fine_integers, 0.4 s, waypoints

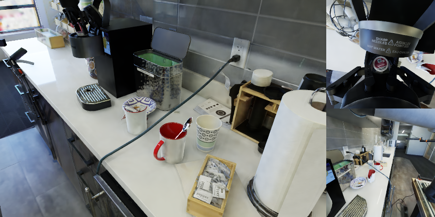R 627 442 315, 25 4 -97, 17 -99 0, 47. Camera 227 -560 545, 56 63 -53, 75 -66 1
62747,44160,31516,-30872,-2650,-3949,4682

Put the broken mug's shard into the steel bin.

62549,44070,31829,-30853,-2643,-3997,6381
